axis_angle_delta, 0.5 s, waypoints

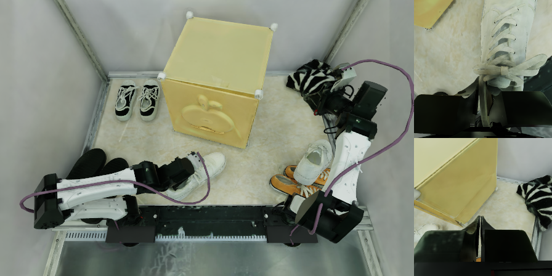R 332 -337 330, 86 43 -27, 40 -90 -16, 0. L 140 118 111, 55 -29 -78, -73 -62 -28, 8. Camera -172 -5 945, 49 2 -87, 0 -100 -2

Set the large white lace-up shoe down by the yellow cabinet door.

right position: 0.0 0.0 0.0; rotation: 0.46 0.89 0.00 0.4
left position: 0.6 -9.9 2.2; rotation: -0.79 -0.02 -0.61 6.2; gripper: 0.0
